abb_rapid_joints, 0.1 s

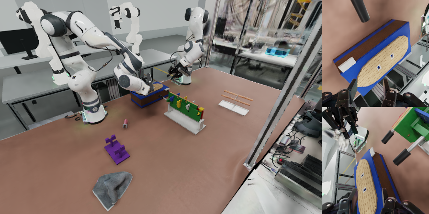R joints 48 -16 -13 -156 70 121 -70, 205 -146 237, -43 72 -55, 63 -20 -75, 44. L joints -73 -14 23 -146 -44 123 5, 159 123 241, -53 -40 -75, -28 -75 60, 45. Camera 1050 -716 775, -63 52 -58, 64 77 0
T_ROB_R: MoveAbsJ [48.2,-15.9,-12.9,-155.8,70.0,121.2,-69.6], vmax, fine, tool0;
T_ROB_R: g_MoveTo 44.2;
T_ROB_L: MoveAbsJ [-73.1,-14.1,23.0,-146.3,-44.4,122.8,5.3], vmax, fine, tool0;
T_ROB_L: g_MoveTo 45.2;

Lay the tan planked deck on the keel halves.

T_ROB_R: MoveAbsJ [47.8,-1.9,-18.8,-146.4,58.5,101.5,-95.7], vmax, fine, tool0;
T_ROB_R: g_MoveTo 45.2;
T_ROB_L: MoveAbsJ [-76.6,-2.3,18.6,-131.4,-27.6,105.1,1.9], vmax, fine, tool0;
T_ROB_L: g_MoveTo 43.4;
